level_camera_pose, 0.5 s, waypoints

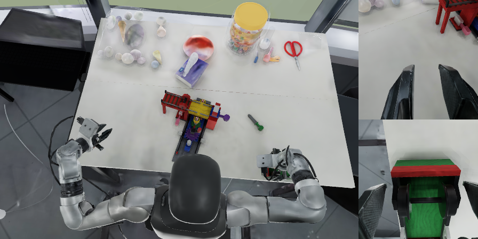R 386 953 195, 0 100 -1, 6 1 100, 83. L -248 819 309, 49 51 71, 82 1 -57, 25. Camera 993, 2 92 39, 100 -2 0
R597738299500600499506501600083 L438705327549551571582501443025

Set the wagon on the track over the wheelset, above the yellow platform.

R596741299500600499506501600084 L438705327549551571582500443025
